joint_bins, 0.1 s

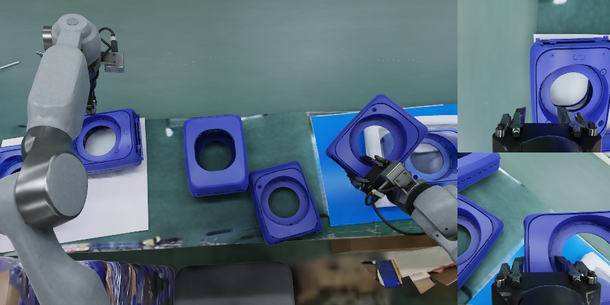R joints -48 -27 3 125 78 -27 -12, 431 -327 139, 55 21 -81, 65 -71 26, 47. L joints 122 75 -44 -47 -59 8 74, 638 367 139, -2 24 -97, -100 -9 -1, 48. Camera 182 14 1045, 32 -2 -95, -5 -100 0

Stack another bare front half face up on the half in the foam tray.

130 127 122 124 140 129 133 9 128 128 128 128 128 128 128 141
